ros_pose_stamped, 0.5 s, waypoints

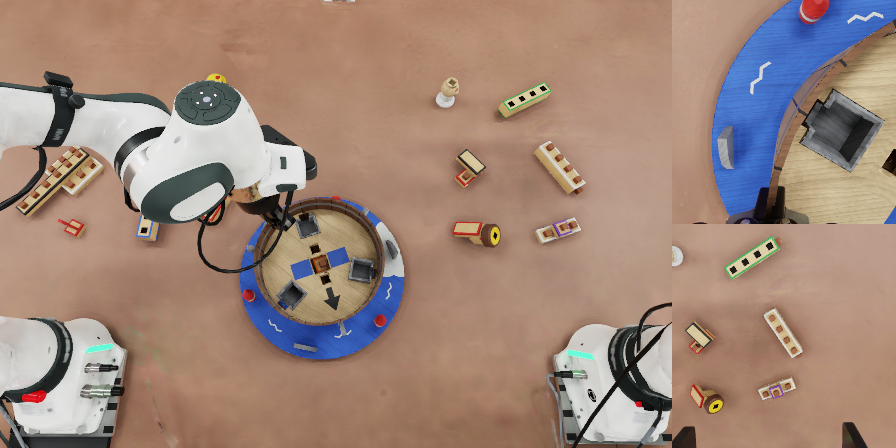R 495 -527 495, -15 3 -99, -3 -100 -3, 88. L 247 126 136, -6 -7 -100, -63 -77 9, 6. Camera 0 1 849, 32 1 -95, 1 -100 0
right_pose: {position: {x: 0.4954, y: -0.5272, z: 0.4946}, orientation: {x: -0.997, y: 0.016, z: 0.074, w: 0.016}}
right_gripper: {position: 0.0882}
left_pose: {position: {x: 0.2472, y: 0.1264, z: 0.1364}, orientation: {x: 0.941, y: -0.336, z: -0.016, w: 0.042}}
left_gripper: {position: 0.0058}

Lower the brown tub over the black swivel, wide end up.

left_pose: {position: {x: 0.2468, y: 0.1248, z: 0.1287}, orientation: {x: 0.941, y: -0.336, z: -0.017, w: 0.042}}
left_gripper: {position: 0.0001}
